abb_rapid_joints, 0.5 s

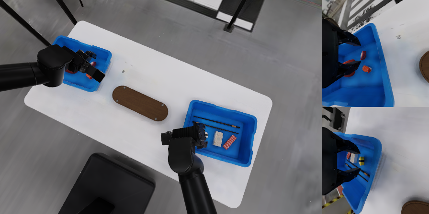R joints -49 -43 76 -78 52 16 69, 521 -359 50, 26 -39 -88, 86 52 3, 58. L joints -73 27 -110 -55 -5 31 -44, 622 323 56, 35 31 -89, -93 24 -28, 59. Camera 393 -204 820, 21 11 -97, 42 -91 -1
T_ROB_R: MoveAbsJ [-49.1,-42.9,76.2,-77.9,52.5,16.2,69.3], vmax, fine, tool0;
T_ROB_R: g_MoveTo 57.8;
T_ROB_L: MoveAbsJ [-72.9,26.6,-109.9,-54.9,-5.3,31.1,-43.6], vmax, fine, tool0;
T_ROB_L: g_MoveTo 58.8;

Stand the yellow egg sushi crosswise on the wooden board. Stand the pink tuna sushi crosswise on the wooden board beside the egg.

T_ROB_R: MoveAbsJ [-48.6,-39.3,77.8,-73.3,55.5,18.5,68.9], vmax, fine, tool0;
T_ROB_R: g_MoveTo 56.5;
T_ROB_L: MoveAbsJ [-70.8,23.1,-110.0,-46.7,-5.1,26.5,-42.9], vmax, fine, tool0;
T_ROB_L: g_MoveTo 58.1;
